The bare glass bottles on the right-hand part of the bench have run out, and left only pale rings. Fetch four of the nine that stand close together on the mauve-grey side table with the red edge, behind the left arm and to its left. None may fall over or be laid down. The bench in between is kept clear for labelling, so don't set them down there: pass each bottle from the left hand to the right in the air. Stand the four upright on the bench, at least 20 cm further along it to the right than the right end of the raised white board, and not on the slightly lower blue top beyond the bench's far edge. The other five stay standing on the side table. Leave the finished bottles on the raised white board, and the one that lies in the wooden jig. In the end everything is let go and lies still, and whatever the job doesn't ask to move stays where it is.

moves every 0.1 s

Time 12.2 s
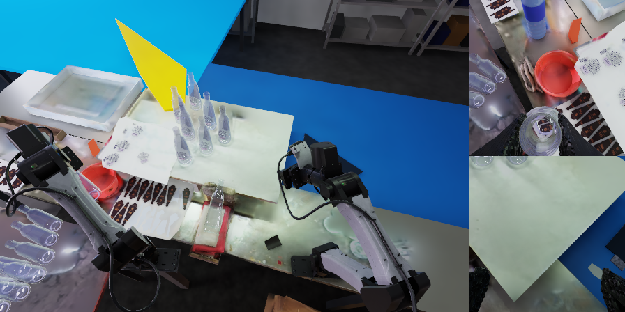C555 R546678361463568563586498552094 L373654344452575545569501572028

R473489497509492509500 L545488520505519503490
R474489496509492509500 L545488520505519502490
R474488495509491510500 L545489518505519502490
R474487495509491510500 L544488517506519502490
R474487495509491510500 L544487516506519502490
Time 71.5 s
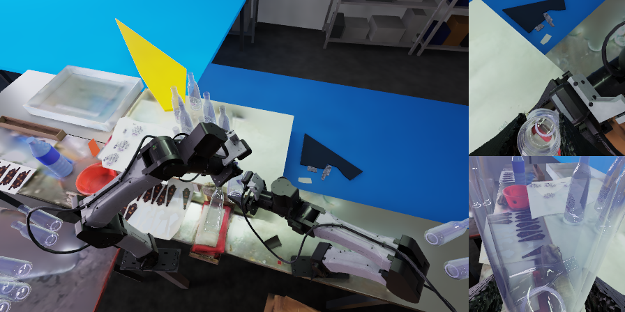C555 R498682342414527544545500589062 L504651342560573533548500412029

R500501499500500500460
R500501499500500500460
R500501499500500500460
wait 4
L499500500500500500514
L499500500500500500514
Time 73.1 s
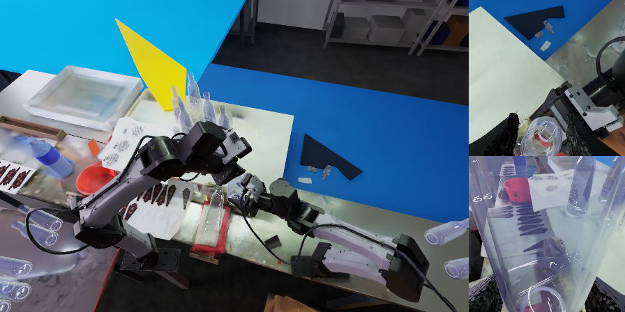C555 R499686341415530543545501589062 L504649342563569535548500412042

R524490512502508503490 L477506487498500504500
R534487516503511504490 L467509486497498504500
R539489516502512503490 L461512488497496505500
R543496516501514501490 L457516495496493506500
R544501516500514500490 L455517503496489506500
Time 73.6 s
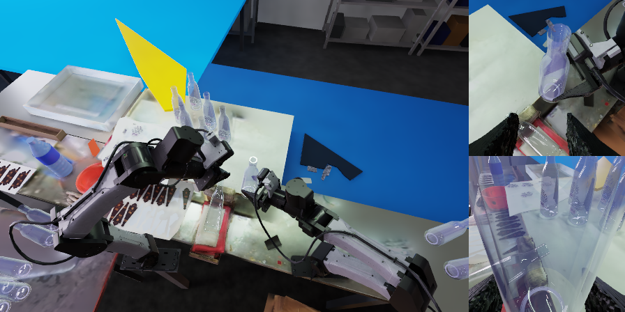C555 R510682346420525555556500583062 L494646338564568536549500413042

R544503515499515499490 L456519510496486506500
R544504516499515499490 L457521511495485506500
R544503515499516499490 L457521513495483505500
R544504514499516499490 L457520514495482505500
R544504513498516499490 L456520514495481505500
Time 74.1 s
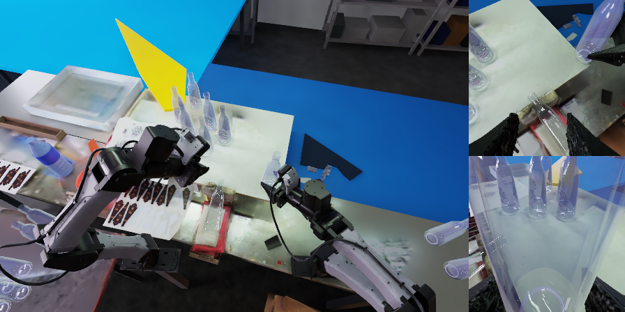C555 R530682354435525572575500567062 L477648344556568548565500424042

R544504513499517499490 L456519514495480505500
R543504512499517499490 L456520514495479505505
R543505511499517499490 L456520514495478504505
R544505512498518499490 L455521513495478504500
R545505512499519499490 L455521513494477504500
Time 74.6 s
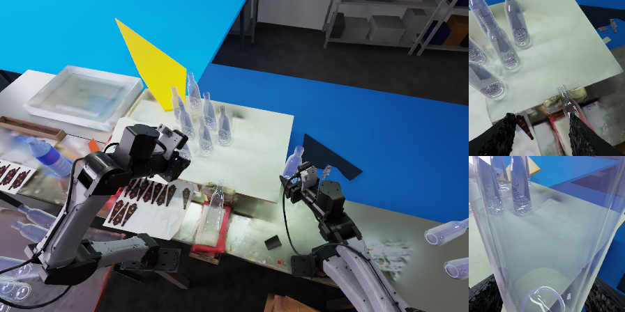C555 R548683359455526586589500546062 L461650350542568560582500442047

R544505511499518499490 L455520512494477503500
R544504510499519499490 L456520512494477503500
R545503509500519500490 L455521511494476503500
R545503509500519500490 L456520511495476502500
R547503508500520500490 L455520510495476502500
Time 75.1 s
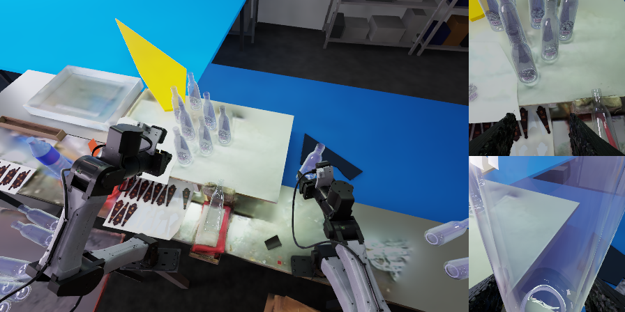C555 R563685363475527593597501525062 L446653355526569568594500465047

R546502508501520500490 L456519510495476502500
R546502507501520500490 L456517511496476501505
R547502507502520500490 L457517511497477501505
R548499506503521499490 L456517511497477500500
R548497505504521499490 L457515511499477500500
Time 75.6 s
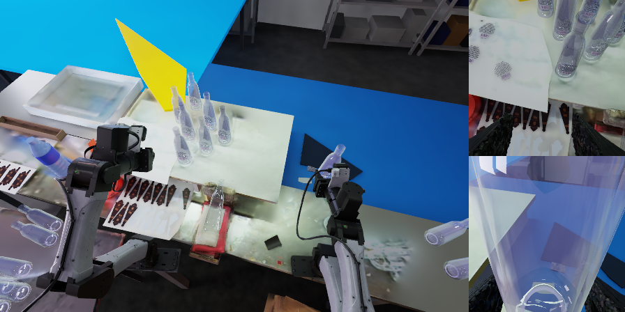C555 R583689364502530595600500498062 L428658359503572569600500495051

R548498501504520499490 L458515510500477500500
R549498497505521499490 L458517508500478500500
R549499492505521499490 L458518503500478500500
R546499490505520499490 L457518499500478500500
R545497486506520498490 L459518495500478500500
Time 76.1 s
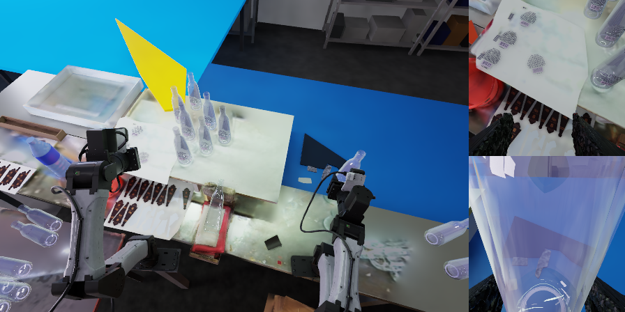C555 R601695361525532591596500473062 L412663360485573567598500522051

R544496484506520498490 L459518492500478501500
R543496481506520498490 L459518490500478501500
R543495480506521497490 L458517489500477501500
R542496478506521497490 L458517487501477500500
R541496477506521497490 L458516487501477500500
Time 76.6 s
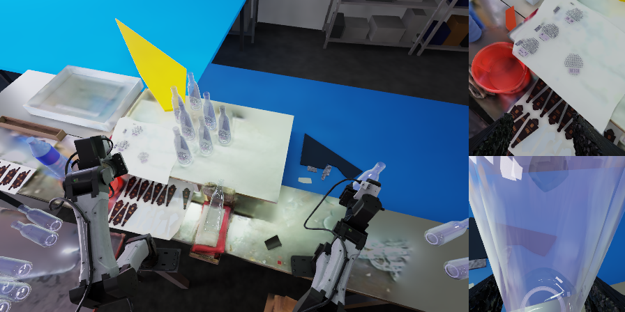C555 R616700353547533582587500450062 L397669355468572561589500546051

R541496475506521497490 L459517485500477500500
R541495474506521496490 L460516485500478500500
R540495473506521496490 L460517484500478500500
R540496473506521495490 L459516483500478501500
R540497473505520496490 L459516483500478501500
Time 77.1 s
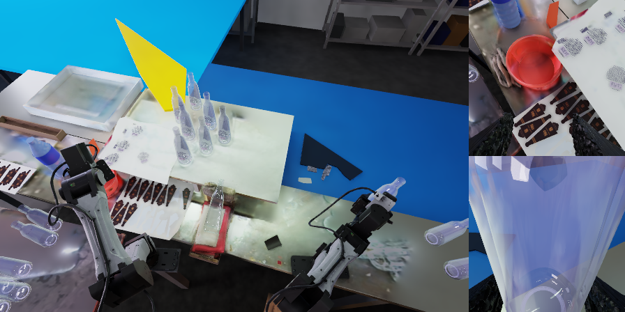C555 R630704342567531568571499430062 L383674349453573550573500568051

R539497472505520496490 L459515482500478501500
R539497471505520495490 L459516482500479500500
R538496470505520495490 L459517481500479500500
R538494470505519494490 L459519482499480500500
R538492469505519493490 L459520481499480500500
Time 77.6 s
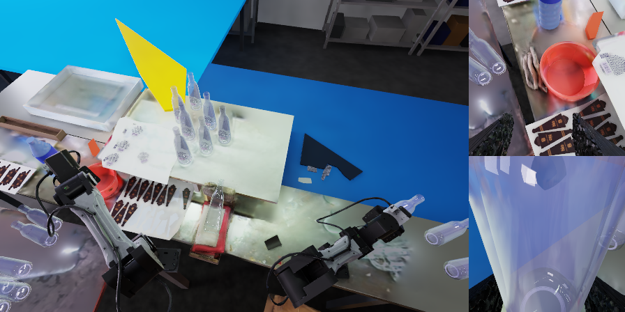C555 R643711330580534549553500415062 L369678341442572538555500584051

R538492469505519492490 L458519481499481500500
R538492469505518492490 L458519480499481500500
R538490469504518491490 L459519480500482500500
R538488468504518490490 L459519479500483500500
R538487468504517490490 L459519479500483500500
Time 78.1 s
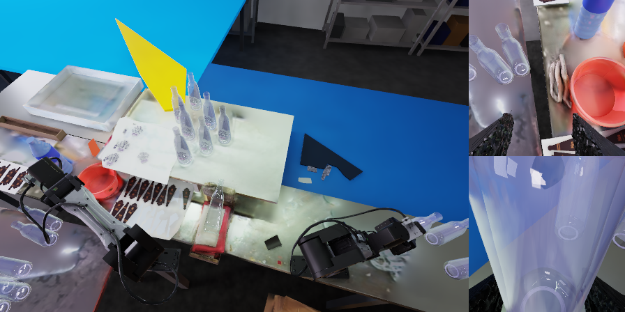C555 R655717318588536531534499406062 L354682334435572525536500593051

R540486467504517490490 L459519479500484499500
R541485468504516489490 L460520479499485499500
R543482469504516488490 L460520478499485499500
R545481471504514486490 L461518478500485500500
R545482471503514486490 L461517478500486501500
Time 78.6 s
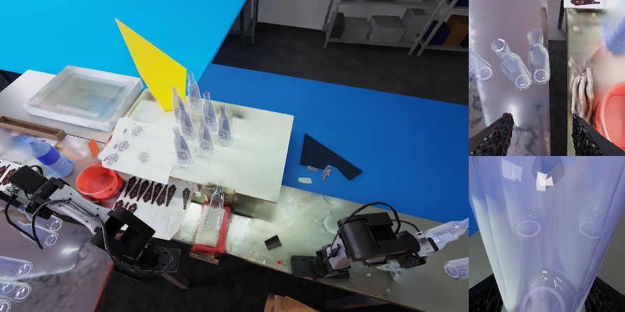C555 R665725306591538516517499402062 L340688327433573514521500598051

R540487473503512486490 L460515477500486501500
R535491476503511487490 L459514477500486502500
R527493482503509487490 L460511478500487502500
R522492487502507488490 L462506480500488503500
R516492490502505490490 L467502482500490504500
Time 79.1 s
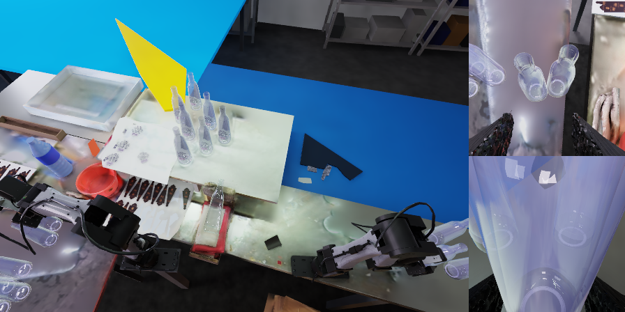C555 R673729300594533509510499400062 L329694321433574506510501600051

R512495490502505493490 L472502484500491503500
R509497491501505494490 L477503486500492502500
R507498492501504496490 L479503487500492502500
R506500492501504497490 L482504488500493501500
R505501492501504498490 L483504488500493501500
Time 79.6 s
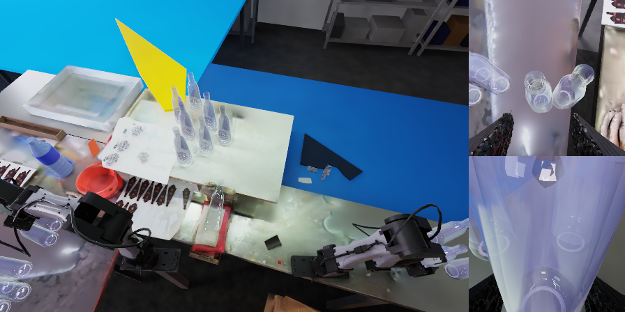C555 R675730300596528508509499400062 L322695318432573503505500600051

R505501492501504498490 L485503489500494501500
R505503492501504499490 L486504489500494501500
R504505492501504500490 L486504489500494501500
R504505492501504500490 L486505490500494501500
R503505492501504501490 L488504491500494501500
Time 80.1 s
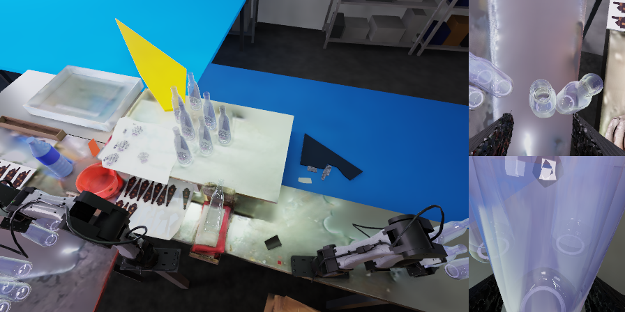C555 R675729300596526508509499400062 L319696317431573502503500600051

R503506492501504501490 L490503492500495500500
R503506492501504501490 L491502492500495500500
R503506492501504501490 L492503492500495500500
R502506492501504502490 L494505493499495500500
R501506493501504502490 L494506493499495500500
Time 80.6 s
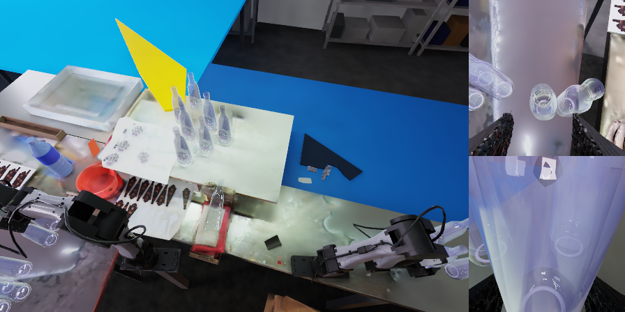C555 R676729299597525508508500400062 L318696316431572501501500600051

R500506494500503503490 L495505494499496500500
R500506496500502502490 L496502495
R499506497 L498499497
R499506498 L499498499
R498506499
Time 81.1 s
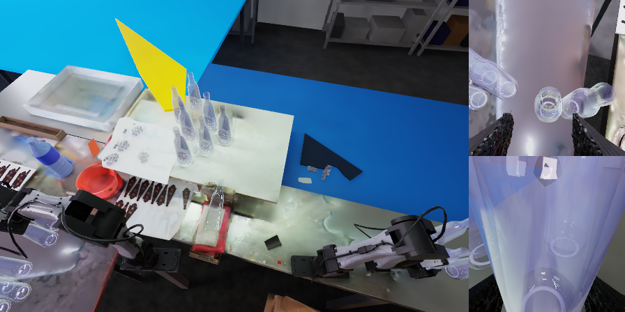C555 R677729298597524506506500400062 L317697315431572498498501600051

R498506500
R498505500
R498505500
R498505500
R498505500
R498505500
R498505500
R498505500
R498505500
R498505500
R498505500
R498505500
R498505500
R498504500
R498504500499500502533 L499502501
R498504500499500502533 L497503501
R498503500500500502528 L494508501
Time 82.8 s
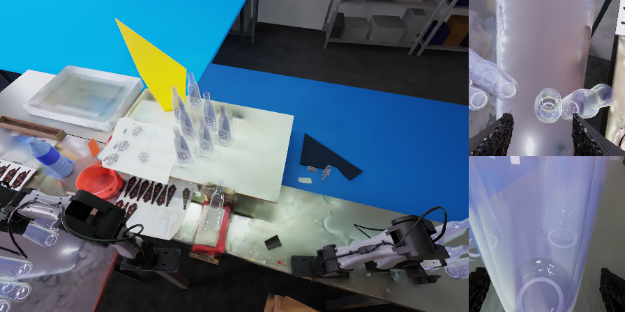C555 R676733297596529504504500400093 L316696315431572498498501600051

R501494502 L490512501
R501488503500498496500 L486518501
R500486503501498495500 L485522501
R496485502501498495500 L486523500
R493483502501498495500 L488523499
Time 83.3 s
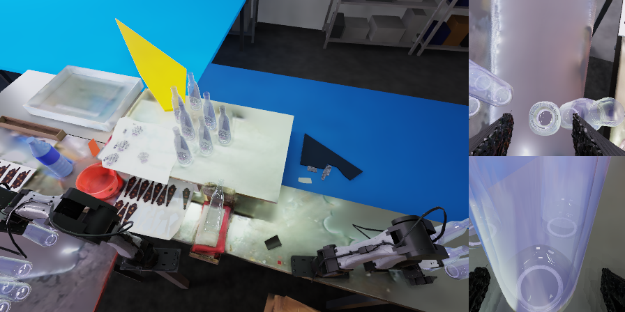C555 R674735297595532504504500400093 L312701316431572498498501600051

R489478502501498495500 L491522499
R487472502501498496500 L494524498
R485470502500498498500 L498524498
R485476502500498501500 L501524498500501497500
R484485502500498504500 L503522498500501497500
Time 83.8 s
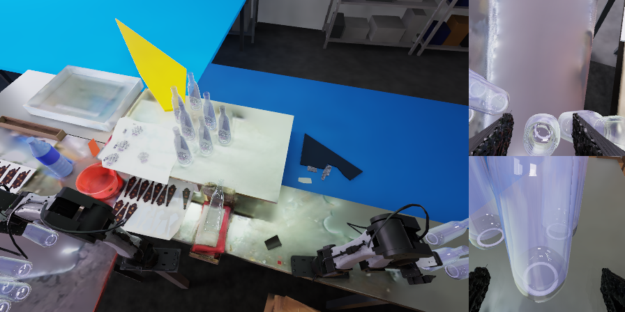C555 R668727296595531504504500400093 L308705316429570498497500600051

R488495502500498505500 L504520498500501497500
R489498503500498505500 L505519498500501496500
R491498503500498504500 L506519498499501496500
R491493503500498503500 L506519498499501496500
R492490503 L506519498499501496500
